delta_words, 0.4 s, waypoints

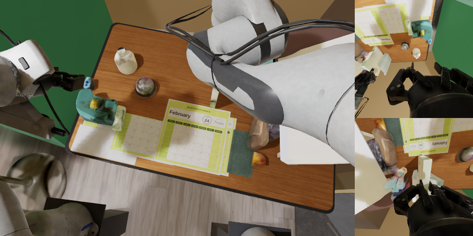R 138 637 389, 10 99 11, -94 6 34, 21. L -277 552 299, 16 84 51, -95 0 31, 70. Camera 856, 0 95 31, 100 0 0

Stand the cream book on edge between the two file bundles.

R right 14 down 9 away 43 tipnear 1 tipleft 1 close 21 L right 0 open 1
